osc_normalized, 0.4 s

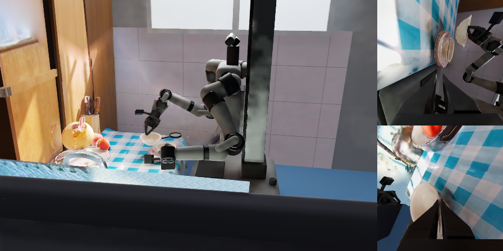R 484 -19 123, 27 66 -70, 48 -72 -50, 5. L 321 206 87, 19 -89 -41, 9 -40 91, 13. Base. Camera -9 1772 842, 13 -93 -34, -99 -14 0

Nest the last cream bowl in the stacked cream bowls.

[-0.285, 0.033, -0.037, 0.000, 0.031, 0.317, 1.00, 0.000, 0.000, 0.000, 0.000, 0.000, 0.000, 0.69, 0.000, 0.000, 0.000]
